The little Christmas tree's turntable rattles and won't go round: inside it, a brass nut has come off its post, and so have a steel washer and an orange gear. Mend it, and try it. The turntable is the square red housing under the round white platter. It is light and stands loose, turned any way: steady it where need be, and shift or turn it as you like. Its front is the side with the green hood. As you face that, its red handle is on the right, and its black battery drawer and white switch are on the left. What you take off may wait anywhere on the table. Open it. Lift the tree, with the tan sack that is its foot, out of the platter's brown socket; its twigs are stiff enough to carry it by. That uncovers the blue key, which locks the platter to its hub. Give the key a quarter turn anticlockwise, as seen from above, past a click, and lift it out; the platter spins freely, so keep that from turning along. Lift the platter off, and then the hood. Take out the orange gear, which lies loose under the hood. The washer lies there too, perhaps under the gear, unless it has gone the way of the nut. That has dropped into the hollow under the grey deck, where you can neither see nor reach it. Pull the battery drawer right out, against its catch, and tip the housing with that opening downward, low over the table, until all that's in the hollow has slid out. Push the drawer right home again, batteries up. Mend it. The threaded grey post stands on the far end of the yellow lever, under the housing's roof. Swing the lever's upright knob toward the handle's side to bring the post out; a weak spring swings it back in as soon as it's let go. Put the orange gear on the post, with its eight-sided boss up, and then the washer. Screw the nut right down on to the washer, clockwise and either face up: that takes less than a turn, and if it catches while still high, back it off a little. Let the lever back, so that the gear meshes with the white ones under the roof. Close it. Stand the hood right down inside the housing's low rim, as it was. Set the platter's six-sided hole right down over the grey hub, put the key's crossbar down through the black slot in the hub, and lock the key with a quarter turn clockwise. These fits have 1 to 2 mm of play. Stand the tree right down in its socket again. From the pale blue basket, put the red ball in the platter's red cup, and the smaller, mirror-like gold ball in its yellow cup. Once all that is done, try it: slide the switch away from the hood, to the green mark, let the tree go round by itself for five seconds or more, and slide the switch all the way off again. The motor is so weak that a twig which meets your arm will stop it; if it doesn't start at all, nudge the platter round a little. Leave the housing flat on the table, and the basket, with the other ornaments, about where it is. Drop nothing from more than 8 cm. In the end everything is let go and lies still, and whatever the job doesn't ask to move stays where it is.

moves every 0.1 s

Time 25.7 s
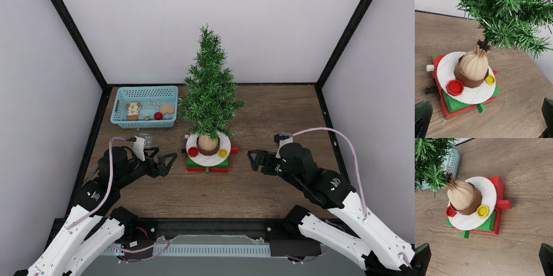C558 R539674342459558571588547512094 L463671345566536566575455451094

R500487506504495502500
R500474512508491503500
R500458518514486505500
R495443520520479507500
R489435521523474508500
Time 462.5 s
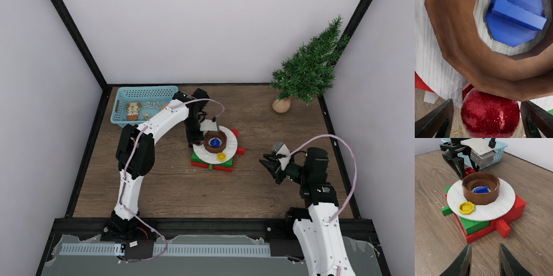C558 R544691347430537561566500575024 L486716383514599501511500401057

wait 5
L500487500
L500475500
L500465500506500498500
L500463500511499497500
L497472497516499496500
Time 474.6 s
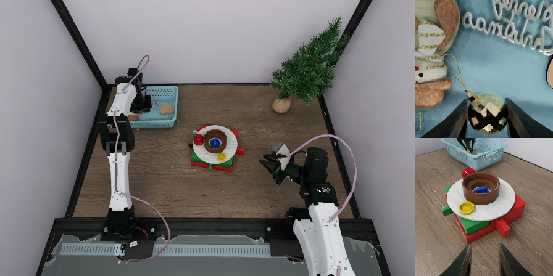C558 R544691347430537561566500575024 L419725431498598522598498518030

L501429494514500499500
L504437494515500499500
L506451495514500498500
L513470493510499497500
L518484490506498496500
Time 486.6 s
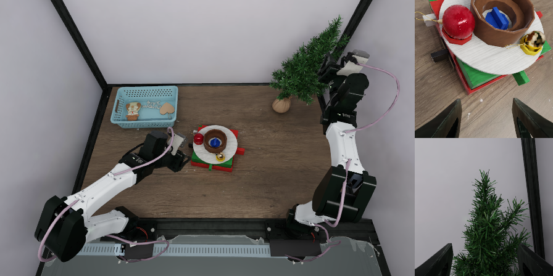C558 R604633413513484598597523491056 L474705358558568544574478436043

R500498499 L488485504533527485500
L487485504534527483500
L488485503533526483500
L492482502532525483500
L497481500530523485500
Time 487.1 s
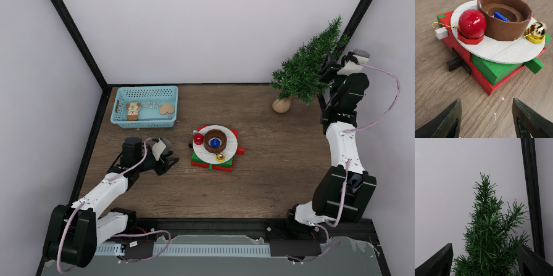C558 R604632413513484598597523491056 L463709360574549546559484421043

L502481498525520488500
L502482496523517490500
L501482497521515491500
L499487496519513492500
L498489496517512492500
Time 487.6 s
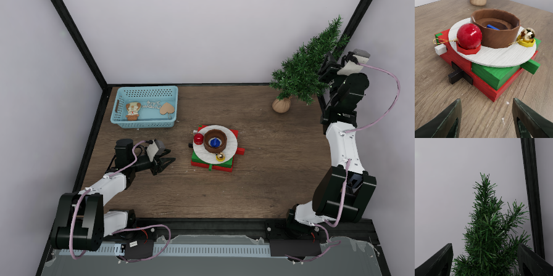C558 R604632413513484598597523491056 L461709361583536543549489414043

L498489495517511493500
L498489495517511493500
L497490494516511494500
L500490494515510495500
L502489493513508496500
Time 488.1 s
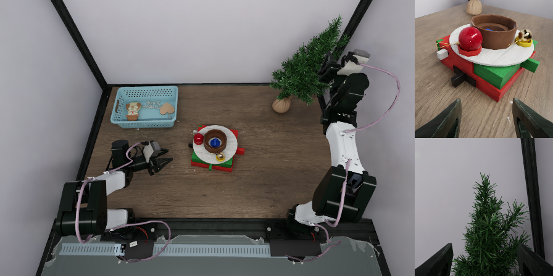C558 R604632413513484598597523491056 L458709362587529541544492411043

L504488492512507497500
L504489492510506498500
L503490493509506498500
L503490493509505498500
L502491494508505498500
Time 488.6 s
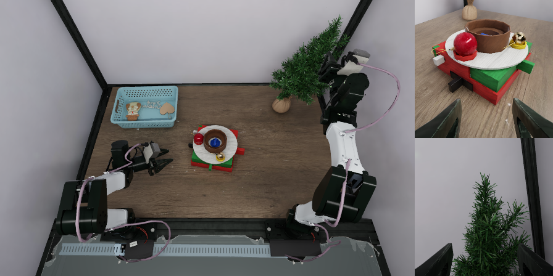C558 R604632413513484598597523491056 L459708361589526539541496409043

L501492496507503499500
L501492500506502499500
L501495501504501500500
L500498501
hold
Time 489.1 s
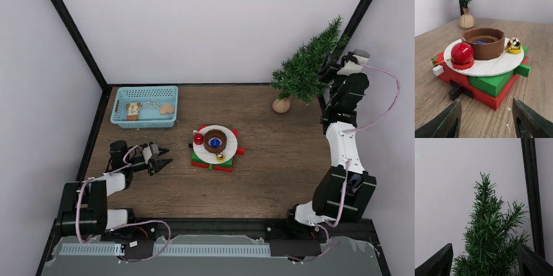C558 R604632413513484598597523491056 L459706360590522537538502408043

hold
hold
L499502500
L499502500
hold
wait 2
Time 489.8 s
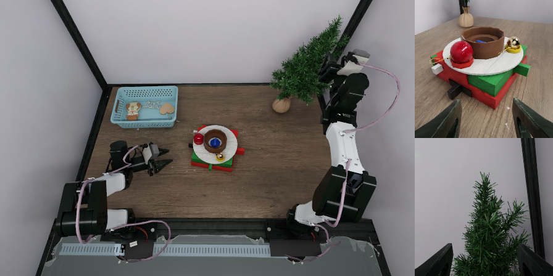C558 R604632413513484598597523491056 L459706360590523537538501408043

hold
hold
hold
R501498511
R503496522
R504493534
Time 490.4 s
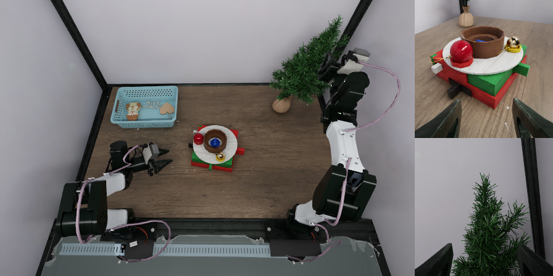C558 R604631415513484598597523491056 L459707360590523537538500408043

R505493543
R504494545
R506494543
R506495530
R506495526
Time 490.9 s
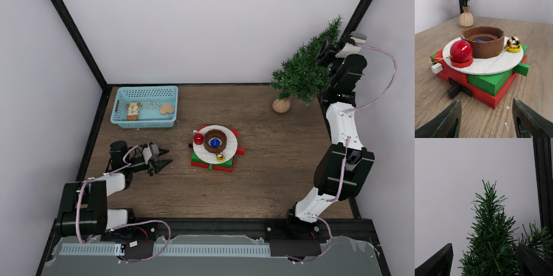C558 R605629429510484598597523493056 L459707360590523537538500408043

R506496524500503500500
R506494526501503500500
R505498522
R505501519
R505500517
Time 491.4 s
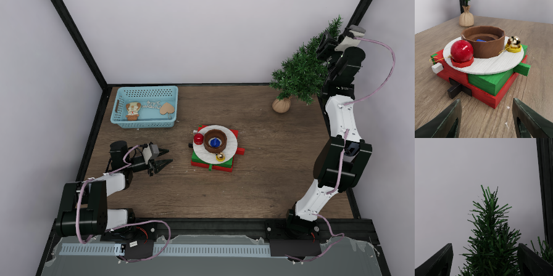C558 R606628436511484598597524493056 L459707360590523538538500408043

R505497516
R504498513
R504500513
R504500513
R504499515
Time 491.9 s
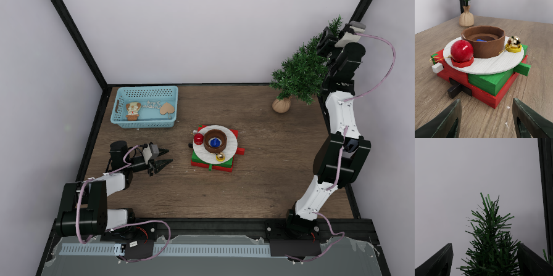C558 R607627439511483598597524493056 L459707360590523538539500408043

R504500514
R503502512
R503502509
R503502507
R503501507
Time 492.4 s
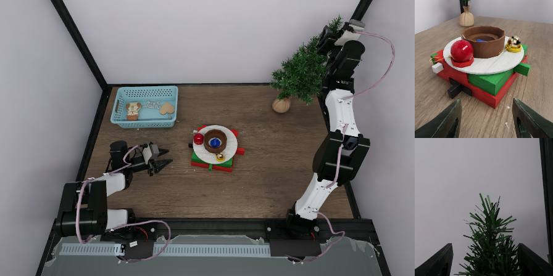C558 R607627441511484598597524493056 L459707360590523538539500408043

R503500506
R503500506
R502501506
R502501504
R501501502
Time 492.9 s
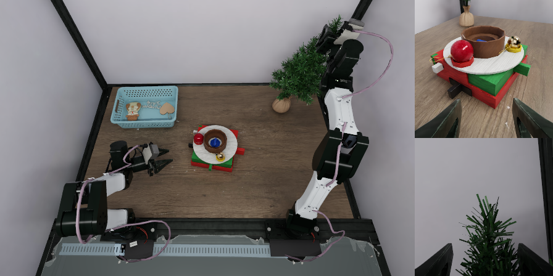C558 R608627442513484598597524491056 L459707360590523538539500408043

hold
R500498499
R500498499
hold
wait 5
R500499499500500500460
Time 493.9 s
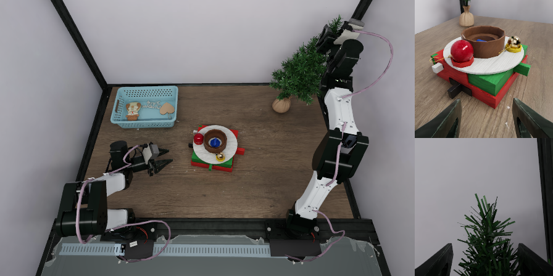C558 R608627443513484598597523491049 L459707360590523538539500408043

R499499499500500500460
R500499499500500500460
R499499499500500500479
R499499499500499500480
R499499499500500500481
R499499499500499500482
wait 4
R500485499
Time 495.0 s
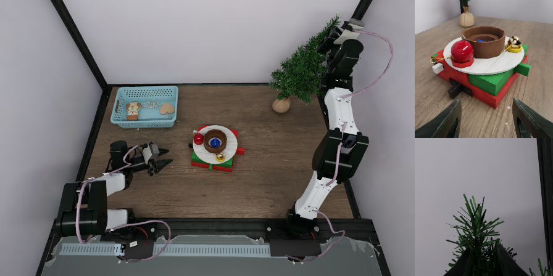C558 R608627443513484598597523490020 L459707360590523538539501408043

R500471499
R497457497
R493443494503499500490
R484434485507498500490
R476425478510497500490
